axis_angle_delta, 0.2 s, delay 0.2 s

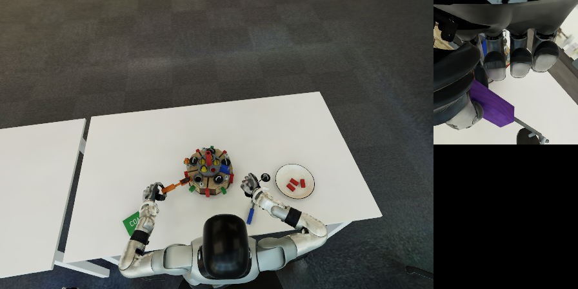R 292 -130 141, 32 -35 -88, -74 -67 0, 16, tips -11 -82 133, -12 -111 133, 2 -82 86, 16 -84 82, 28 -86 76. L 315 253 90, 39 -64 -66, 89 45 9, 17, tips 16 82 133, 14 112 132, 17 82 84, 30 83 78, 44 87 71. Camera -136 10 1121, 56 0 -83, -2 -100 -2

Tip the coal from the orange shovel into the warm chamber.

right position: 0.0 -0.2 -0.1; rotation: -0.18 0.51 -0.84 0.4; gripper: 0.0; thumb: 0.0 0.0 0.0; index: 0.0 0.0 0.0; middle: 0.0 0.0 0.0; ring: 0.0 0.0 0.0
left position: 1.2 -0.3 1.7; rotation: 0.08 -0.50 -0.86 8.5; gripper: 0.0; thumb: 0.0 0.0 0.0; index: 0.0 0.0 0.0; ring: 0.0 0.0 0.0
